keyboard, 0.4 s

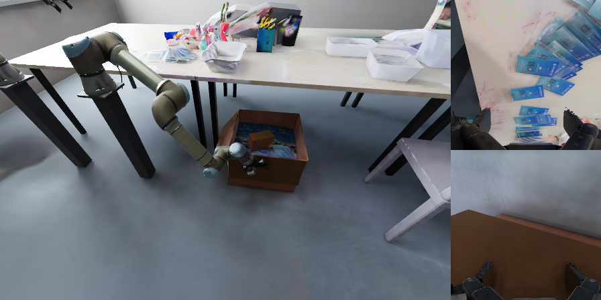R 205 931 715, 53 83 18, -85 52 6, 87. L -969 176 1376, 57 82 -8, 14 0 99, 87. Camera 450, -2 72 69, 100 2 0

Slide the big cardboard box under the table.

R> d1 r3 w7 L> x1
